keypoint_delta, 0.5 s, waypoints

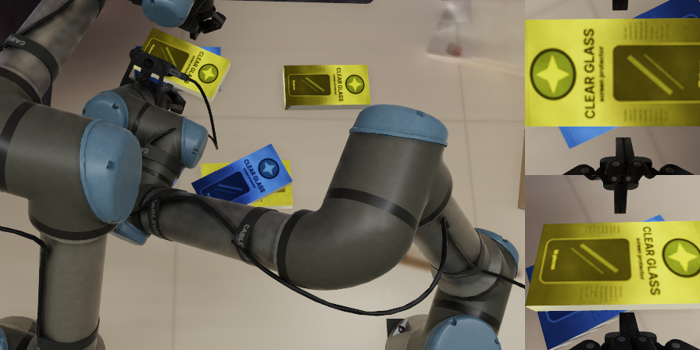R -124 1185 523, 24 81 53, 91 0 -41, 0. L -71 1174 648, -4 99 -10, -92 0 40, 0. Camera 1236, 6 96 28, 100 -6 0

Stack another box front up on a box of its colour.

R501507502504499497496499501 L500507497503500499495500502
